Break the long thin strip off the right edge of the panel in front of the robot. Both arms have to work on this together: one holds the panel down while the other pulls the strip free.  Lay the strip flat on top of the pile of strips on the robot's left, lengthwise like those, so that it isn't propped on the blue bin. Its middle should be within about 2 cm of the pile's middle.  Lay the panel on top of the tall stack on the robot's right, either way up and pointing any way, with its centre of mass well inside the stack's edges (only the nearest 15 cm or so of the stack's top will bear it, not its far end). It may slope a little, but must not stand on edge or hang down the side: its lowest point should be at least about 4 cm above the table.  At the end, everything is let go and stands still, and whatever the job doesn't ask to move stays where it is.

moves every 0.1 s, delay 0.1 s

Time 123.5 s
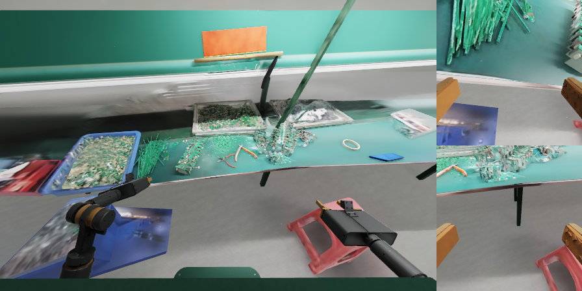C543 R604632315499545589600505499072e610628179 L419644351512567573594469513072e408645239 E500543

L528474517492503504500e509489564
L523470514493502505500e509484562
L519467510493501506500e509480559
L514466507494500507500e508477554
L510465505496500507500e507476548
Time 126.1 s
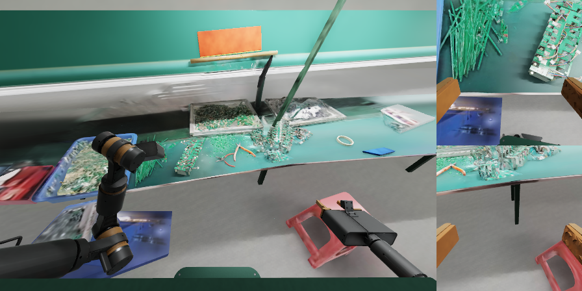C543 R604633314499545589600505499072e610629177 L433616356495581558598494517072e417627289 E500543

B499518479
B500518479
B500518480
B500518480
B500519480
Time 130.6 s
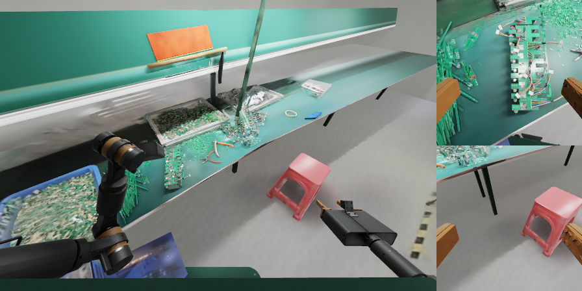C543 R603634315497545589600505501072e611630179 L431617354494581558598494519072e416628286 E500543

B500519480
B500519480
B500519479
B500519479
B500519479
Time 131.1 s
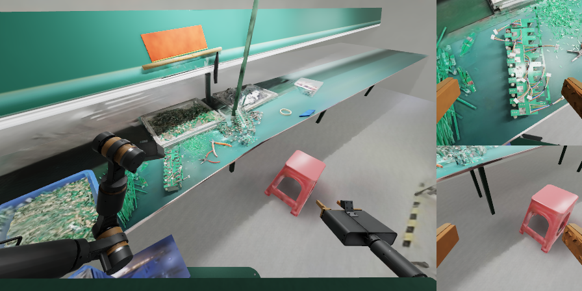C543 R603634316498545589600505500072e611630180 L432616356494581558598494519072e416628288 E500543

B500518479
B500518479
B500518479
B500519480
B500519480
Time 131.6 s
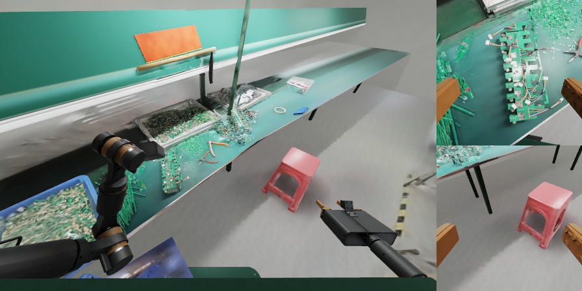C542 R604632320497545589600505501072e613628184 L432614358493581558598494519072e417626290 E500543

B500514485
B500509491
B500505495
hold
hold
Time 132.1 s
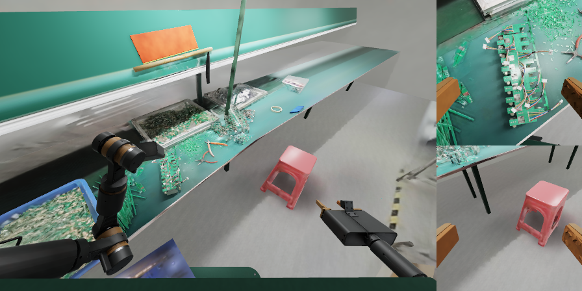C544 R602635312498545589600505499072e609631176 L431617353494581558598494518072e415629285 E500543

hold
hold
L501500502e500499502
L503501509500500502500e500497504
L505502518500499503500e501495506
L506504526500498502500e501492509
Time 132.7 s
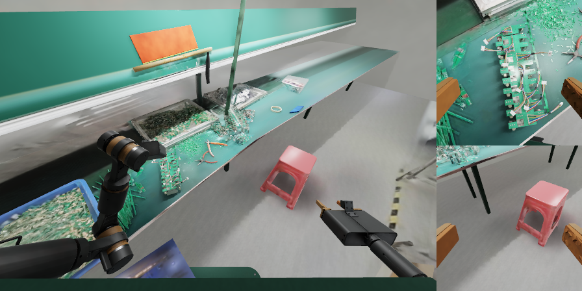C544 R602635312498545589600505500072e609631176 L432618357492581558598497519072e415628287 E500543

L507507532500498503500e501491510
L508510537499498503500e501488512
L508513541499498502500e501486514
L505517543499497503500e501485514
L504521543498497502500e502484515
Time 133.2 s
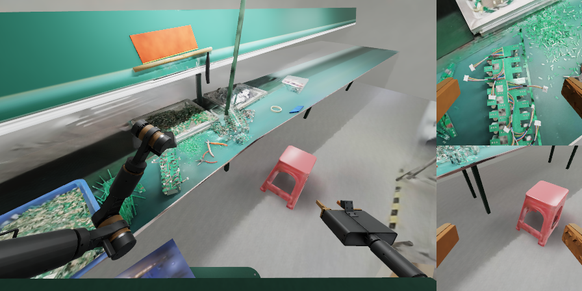C544 R602635312498545589600505500072e609631176 L437626380485581556597502523072e416621294 E500543

L502524542497497501500e502483515
L500526540497497501500e502482515
L498528535496496499500e502483514
L496530530496496499500e501483512
L496528525497497499500e501484511
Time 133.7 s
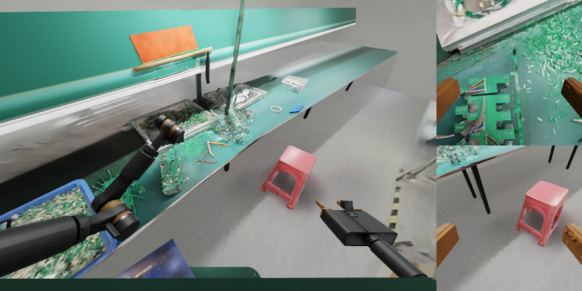C544 R602635312498545589600505500072e609631176 L437642400483585550596503529072e416612301 E500543

L496526520497497498500e501486510
L495524515496497498500e501487509
L495519511497497498500e501489507
L497514507498498498500e501493504
L498508504e501496502
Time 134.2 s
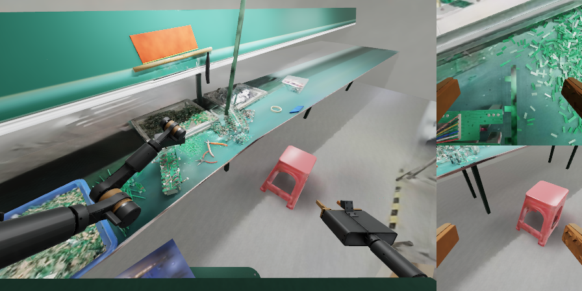C544 R602635312498545589600505500072e609631176 L435652406484588545594501533072e417607304 E500543

L499502502e500498501
hold
hold
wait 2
R496502501e499501501
R485508505499498500500e498504506
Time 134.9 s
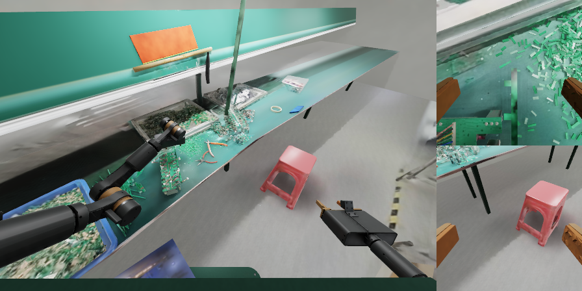C544 R601636313498545589600505500072e609633178 L434653407484588545594500533072e417606305 E500543

R470515510499495499500e496509513
R455519515499492498500e494513519
R439523517498489497500e491516527
R426523518499487495500e489518532
R414522517501485493500e488518537
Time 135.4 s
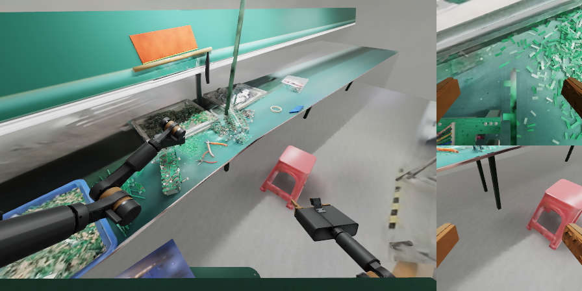C544 R575646320486548587599499516072e605638189 L434653407484588545594500533072e417606305 E500543

R404518514503483491500e486517542
R398515509504481488500e484516547
R396512503507481485500e482514550
R395508498511480483500e482510552
R399507492514479481500e481507553
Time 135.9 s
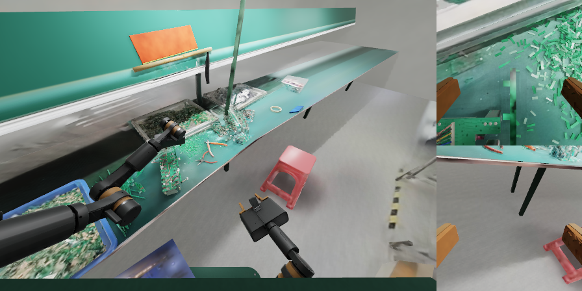C544 R520654324468545584584472547072e597646213 L434653407484588545594500533072e417606305 E500543

R407505488518479479500e481503553
R416506485521480478500e480499552
R426507483523482478500e480496551
R436507484525483478500e480493548
R446508486527484479500e481490544
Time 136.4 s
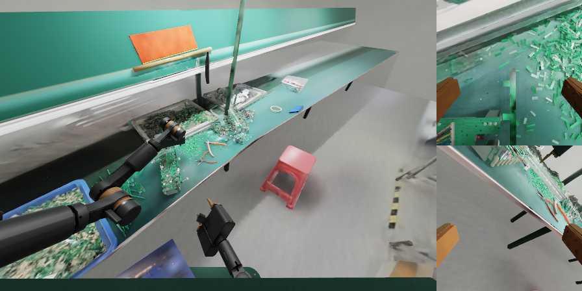C544 R475659316452525584539420546072e586645242 L434653407484588545594500533072e417606305 E500543

R457510488527486481500e483489539
R466509492526487482500e485488535
R474508495524488484500e487488530
R481507498521490487500e489489524
R487506500517493490500e491491519
